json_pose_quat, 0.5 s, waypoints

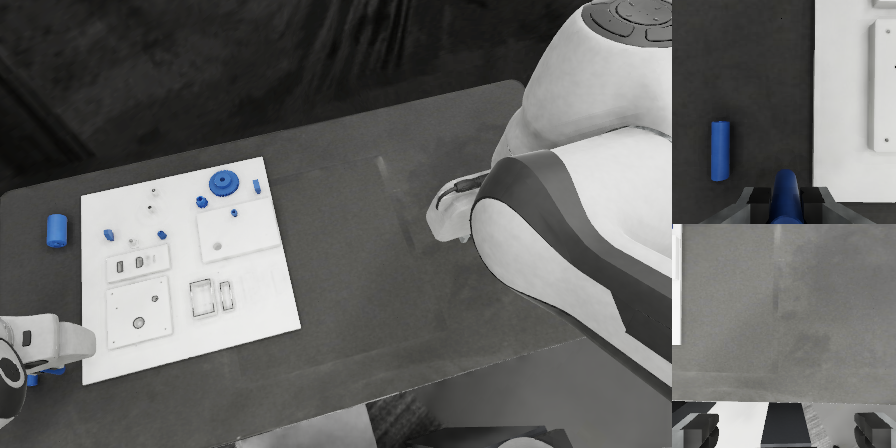R 325 -249 316, -4 -1 -100, -1 -100 1, 78. L 396 431 66, -1 0 -100, -3 -100 0, 15. Camera 167 8 790, 41 -12 -90, -30 -95 -1
{"right": {"position": [0.325, -0.249, 0.316], "rotation": [0.005, 1.000, -0.003, -0.019], "gripper": 0.078}, "left": {"position": [0.396, 0.431, 0.066], "rotation": [0.001, 1.000, -0.016, -0.005], "gripper": 0.015}}

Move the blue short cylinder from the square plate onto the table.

{"left": {"position": [0.401, 0.440, 0.048], "rotation": [0.000, 1.000, -0.023, -0.001], "gripper": 0.010}}
